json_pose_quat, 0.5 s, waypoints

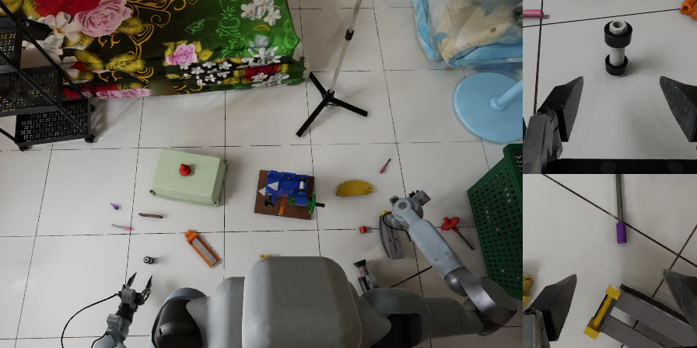R 384 -530 111, 25 -31 -92, -80 -61 -1, 76. L 121 522 58, 85 -15 -50, -17 -99 0, 64. Camera 59 51 1515, 32 0 -95, 0 -100 0
{"right": {"position": [0.384, -0.530, 0.111], "rotation": [0.087, 0.877, -0.435, 0.184], "gripper": 0.076}, "left": {"position": [0.121, 0.522, 0.058], "rotation": [0.044, 0.864, -0.073, 0.496], "gripper": 0.064}}

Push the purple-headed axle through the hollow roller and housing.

{"right": {"position": [0.384, -0.544, 0.090], "rotation": [0.089, 0.875, -0.440, 0.183], "gripper": 0.077}, "left": {"position": [0.124, 0.522, 0.060], "rotation": [0.043, 0.863, -0.071, 0.499], "gripper": 0.063}}
